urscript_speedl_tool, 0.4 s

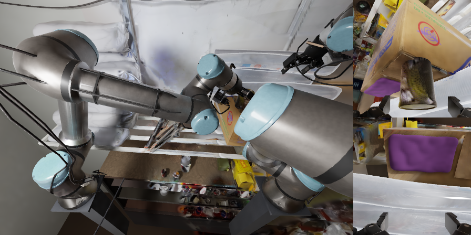R 537 254 620, 2 88 48, -100 1 2, 87. L 307 331 560, 68 59 45, -54 -1 84, 88. Camera 1236, -1 65 76, 100 1 0

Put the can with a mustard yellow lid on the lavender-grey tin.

speedl(in_tool([0.000, 0.000, 0.000, 0.00, 0.00, 0.00]), a=5) # right
rq_move(1) # right
speedl(in_tool([0.012, 0.000, 0.050, 0.00, 0.00, 0.00]), a=5) # left
rq_move(0) # left
